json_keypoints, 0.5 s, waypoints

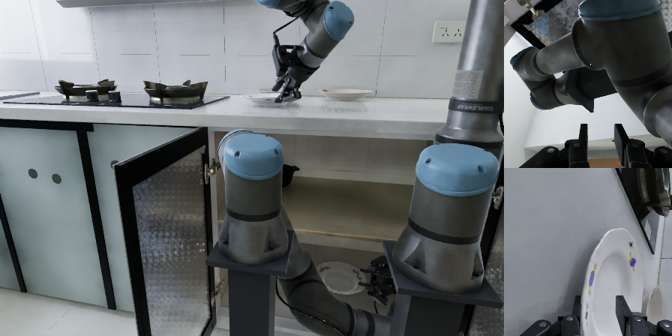R 412 195 780, 57 55 -61, 53 32 79, 38. L 196 -94 306, -56 74 38, -50 6 -86, 31. Camera -577 49 863, 93 21 -31, 23 -97 0
{"right": {"points": [343.7, 128.5, 852.8, 396.4, 185.6, 756.8, 427.2, 204.5, 802.7]}, "left": {"points": [262.9, -182.4, 260.8, 183.2, -92.0, 284.2, 209.1, -95.2, 328.4]}}

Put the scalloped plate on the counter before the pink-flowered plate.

{"right": {"points": [310.6, 107.2, 884.4, 362.9, 165.0, 788.7, 393.2, 184.0, 834.1]}, "left": {"points": [262.9, -182.1, 260.4, 183.3, -91.8, 284.3, 209.0, -95.1, 328.0]}}
